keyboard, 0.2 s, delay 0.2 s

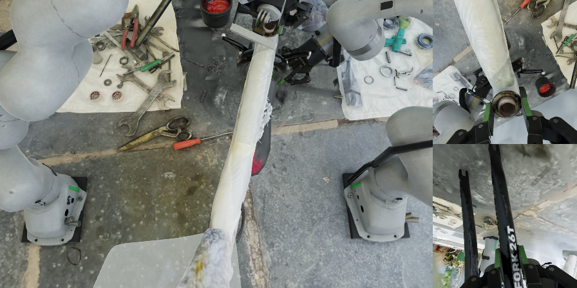R 177 996 601, -71 64 -29, 59 31 -75, 26. L 105 614 503, 3 98 19, -93 -4 36, 43. Camera 1147, -1 93 36, 100 1 0

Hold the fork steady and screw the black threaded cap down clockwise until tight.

R> x21 L> x35
